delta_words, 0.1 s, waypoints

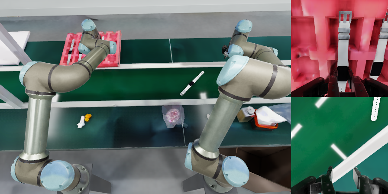R 559 903 830, 17 97 18, -73 0 68, 45. L -349 965 995, -1 94 34, -100 0 -4, 23. Camera 1026, -1 86 51, 100 1 0

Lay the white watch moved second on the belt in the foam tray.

R right 0 tipaway 0 open 1 L down 11 tipaway 0 close 23
